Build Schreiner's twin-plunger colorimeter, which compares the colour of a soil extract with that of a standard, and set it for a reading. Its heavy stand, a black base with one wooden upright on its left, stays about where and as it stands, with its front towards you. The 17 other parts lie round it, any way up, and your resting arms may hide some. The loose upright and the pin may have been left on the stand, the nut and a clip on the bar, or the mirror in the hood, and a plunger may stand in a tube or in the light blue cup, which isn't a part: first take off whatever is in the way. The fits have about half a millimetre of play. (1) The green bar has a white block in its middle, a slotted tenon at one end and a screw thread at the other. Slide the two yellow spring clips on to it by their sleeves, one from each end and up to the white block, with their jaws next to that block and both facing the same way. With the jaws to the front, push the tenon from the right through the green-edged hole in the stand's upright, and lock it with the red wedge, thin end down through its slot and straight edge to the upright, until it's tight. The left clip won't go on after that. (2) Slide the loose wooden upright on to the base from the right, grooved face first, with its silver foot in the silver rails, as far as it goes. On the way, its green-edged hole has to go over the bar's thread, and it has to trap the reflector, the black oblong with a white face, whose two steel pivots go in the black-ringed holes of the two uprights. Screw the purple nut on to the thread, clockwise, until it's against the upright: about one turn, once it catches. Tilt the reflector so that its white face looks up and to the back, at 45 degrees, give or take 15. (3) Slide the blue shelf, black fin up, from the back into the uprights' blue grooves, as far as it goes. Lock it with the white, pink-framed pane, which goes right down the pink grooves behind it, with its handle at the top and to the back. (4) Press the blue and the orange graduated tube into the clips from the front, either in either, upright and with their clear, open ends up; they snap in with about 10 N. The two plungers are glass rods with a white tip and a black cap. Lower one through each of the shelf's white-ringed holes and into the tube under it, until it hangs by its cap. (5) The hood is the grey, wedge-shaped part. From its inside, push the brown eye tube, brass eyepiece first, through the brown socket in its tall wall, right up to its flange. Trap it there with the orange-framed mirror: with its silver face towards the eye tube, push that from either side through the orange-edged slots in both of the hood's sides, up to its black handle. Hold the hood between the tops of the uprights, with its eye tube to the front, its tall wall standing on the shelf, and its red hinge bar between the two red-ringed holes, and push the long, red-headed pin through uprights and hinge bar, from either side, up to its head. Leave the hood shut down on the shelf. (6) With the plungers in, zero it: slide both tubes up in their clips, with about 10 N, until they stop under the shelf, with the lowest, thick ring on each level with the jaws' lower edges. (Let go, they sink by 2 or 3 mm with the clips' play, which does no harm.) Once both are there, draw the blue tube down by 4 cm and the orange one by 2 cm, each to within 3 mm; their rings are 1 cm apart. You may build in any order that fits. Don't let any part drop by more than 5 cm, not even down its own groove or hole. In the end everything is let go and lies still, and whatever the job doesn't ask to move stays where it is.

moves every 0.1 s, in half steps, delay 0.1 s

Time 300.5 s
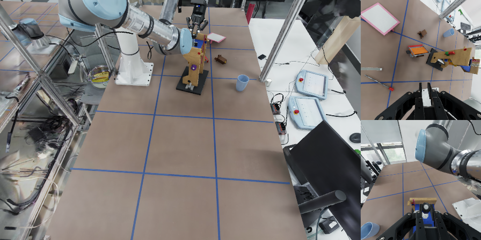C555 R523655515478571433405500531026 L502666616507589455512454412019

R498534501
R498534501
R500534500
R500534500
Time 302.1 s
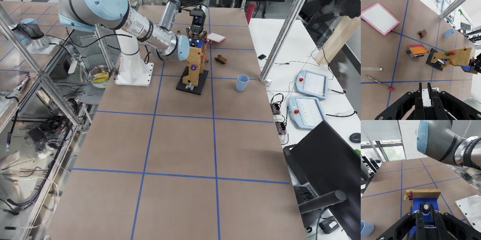C555 R522671515478571433405500531026 L502666616507589455512454412019

R500516500
R500512500
R498506501
hold
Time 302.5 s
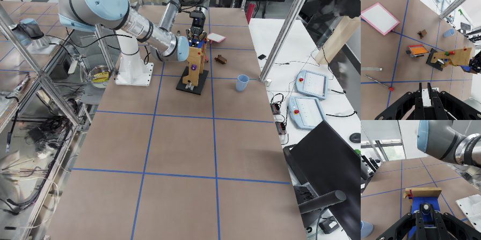C555 R523673515478571433405500531026 L502666616507589455512454412019

hold
hold
hold
R500500500500500500522
R500500500500500500522
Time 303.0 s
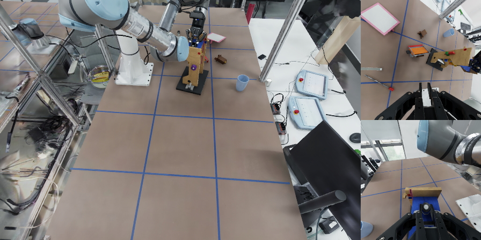C555 R522673515478571433405500531026 L502666616507589455512454412019

R500500500500500500522
R500500500500500500522
R500500500500500500516
hold
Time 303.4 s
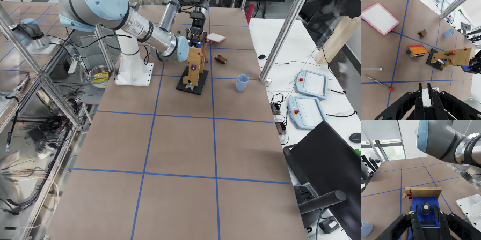C555 R522673515478571433405500531047 L502666616507589455512454412019

hold
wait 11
R504490511 L500508511501504497532
R508478520 L498516522500508496532
R513460538 L496534540499522486532
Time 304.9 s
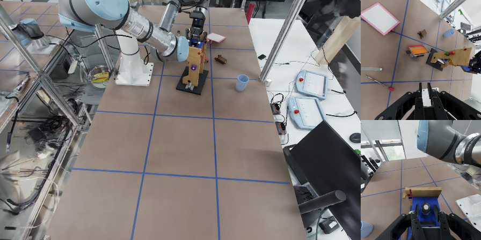C555 R522673515478571433405500531048 L502666616507589455512454412019

R519442553 L493548554498536477532
R517432549506490500500 L489562566494556464518
R515426539511482500500 L485572572493572454500
R502428506519468499500 L484576586490582448500
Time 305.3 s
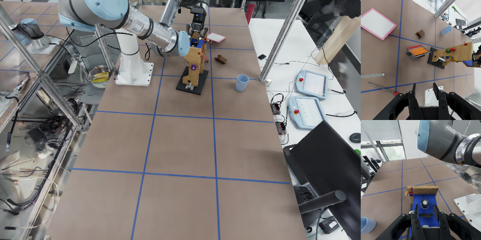C555 R524668520479571433405500530048 L501671621508588453496453412051

R490430474525458499500 L485580598491588443500
R476436432533446498500 L486580617492586445500
R462448397538438498500 L487582632492584447500
R452458373542432498500 L489582648491578450500
